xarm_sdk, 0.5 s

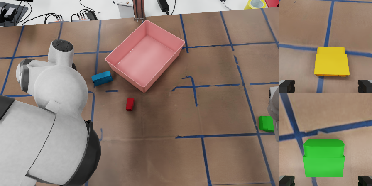R 362 -533 64, -7 -34 -94, 98 -18 0, 77. L 568 408 68, -9 49 -87, 99 14 -2, 78. Camera 170 -18 804, 42 4 -91, -2 -100 -6
right.set_servo_cartesian([361.7, -532.6, 64.1, -179.7, 20.2, 79.7])
right.set_gripper_position(840)
left.set_servo_cartesian([568.2, 408.2, 68.2, -178.6, -29.6, 97.6])
left.set_gripper_position(850)

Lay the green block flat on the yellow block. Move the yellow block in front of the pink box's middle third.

right.set_servo_cartesian([359.7, -529.4, 66.1, -179.8, 20.1, 79.7])
right.set_gripper_position(847)
left.set_servo_cartesian([576.1, 407.9, 67.2, -179.9, -29.7, 97.6])
